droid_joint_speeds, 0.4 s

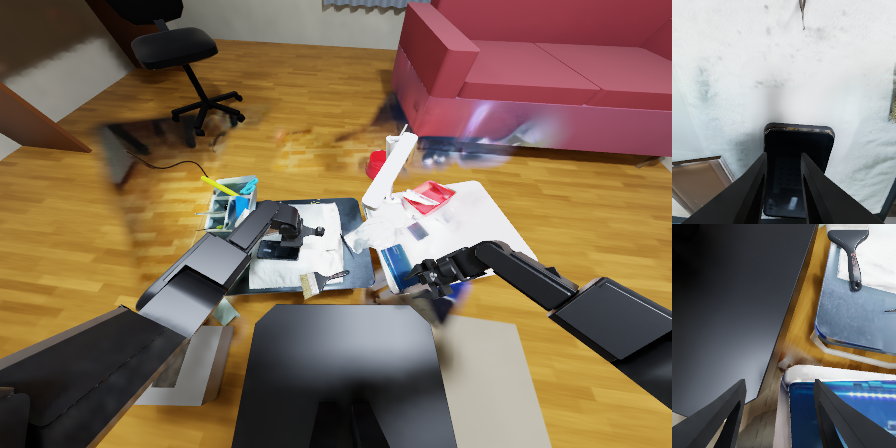R joints -11 45 41 -89 14 69 -10, 335 -206 109, -20 61 -76, 95 30 -1, 53. L joints 25 -17 -33 64 0 -66 -62, 503 171 62, 2 2 -100, -100 -1 -2, 27. Torso joints 220. Base. Camera 218 26 698, 50 0 -87, 0 -100 0

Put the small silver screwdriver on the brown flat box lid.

[0.00, 0.00, 0.00, 0.00, 0.00, 0.00, 0.00, 0.47, -0.02, 0.21, 0.00, 0.00, 0.11, 0.24, -0.27, 0.73, 0.000, 0.000, 0.000, 0.004]
